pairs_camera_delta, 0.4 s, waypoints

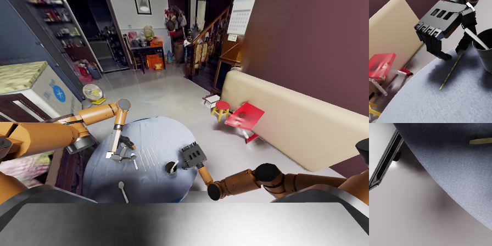R 27 275 813, -1 61 79, -18 78 -60, 30, tips -95 -79 144, -90 -106 146, -66 -124 145, -37 -90 43, -19 -109 35. L -324 191 661, 70 36 62, 26 68 -68, 42, tips -97 76 148, -97 118 152, -74 135 147, -37 91 42, -18 109 35. Base. Camera 805, 0 -71 -71

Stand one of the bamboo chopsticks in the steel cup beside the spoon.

R: position x=+1 y=+14 z=+13 rotation rx=-0.1 ry=+0.0 rz=+0.0 grip=-1 thumb thumb_x=+0 thumb_y=+0 thumb_z=+0 index index_x=+0 index_y=+0 index_z=-1 middle middle_x=+0 middle_y=+0 middle_z=+0 ring ring_x=+0 ring_y=+0 ring_z=-1 little little_x=+0 little_y=+0 little_z=-1 | L: position x=+0 y=+0 z=+0 rotation rx=-0.1 ry=-0.1 rz=+0.0 grip=-1 thumb thumb_x=-1 thumb_y=+1 thumb_z=-1 index index_x=+0 index_y=+0 index_z=+0 middle middle_x=-1 middle_y=+1 middle_z=+0 ring ring_x=+0 ring_y=+0 ring_z=+0 little little_x=+0 little_y=+0 little_z=+0 | base forward=+0 left=+0 turn_left=+0.0
